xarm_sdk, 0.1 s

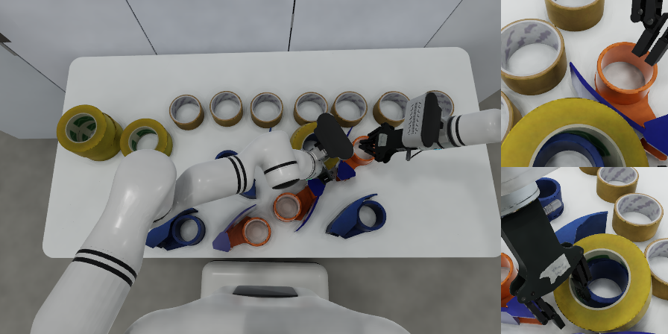R 397 -221 117, 14 55 -82, 97 -25 0, 0. L 360 -136 58, 22 -39 -90, -87 -50 0, 36. Camera 159 17 849, 24 4 -97, 1 -100 -4
right.set_servo_cartesian([396.6, -220.8, 116.5, -179.9, -35.0, 75.3])
right.set_gripper_position(0)
left.set_servo_cartesian([359.9, -136.5, 57.7, 179.9, -26.4, -60.2])
left.set_gripper_position(494)

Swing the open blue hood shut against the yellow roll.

right.set_servo_cartesian([396.5, -220.9, 116.4, -179.9, -35.0, 75.3])
left.set_servo_cartesian([357.4, -135.3, 61.6, 180.0, -26.1, -60.4])
left.set_gripper_position(602)
